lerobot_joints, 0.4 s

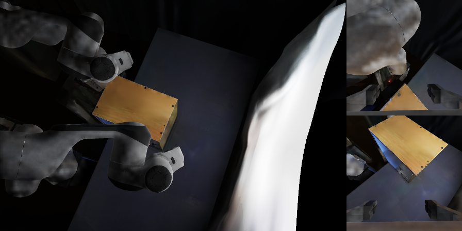R joints 22 -10 -6 -130 13 112 -81, 435 -92 331, -19 18 -96, 70 71 0, 78. L joints 9 -71 -34 -160 -13 72 -89, 131 178 348, -33 33 -88, 70 71 0, 78. Camera 532 -144 1301, -9 24 -97, 94 35 0
{"right_j1.pos": 22.0, "right_j2.pos": -9.8, "right_j3.pos": -6.4, "right_j4.pos": -129.7, "right_j5.pos": 13.0, "right_j6.pos": 111.8, "right_j7.pos": -80.6, "right_grip.pos": 100, "left_j1.pos": 8.8, "left_j2.pos": -71.4, "left_j3.pos": -34.1, "left_j4.pos": -160.5, "left_j5.pos": -12.8, "left_j6.pos": 71.9, "left_j7.pos": -89.5, "left_grip.pos": 100}

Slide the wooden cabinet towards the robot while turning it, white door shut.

{"done": true}
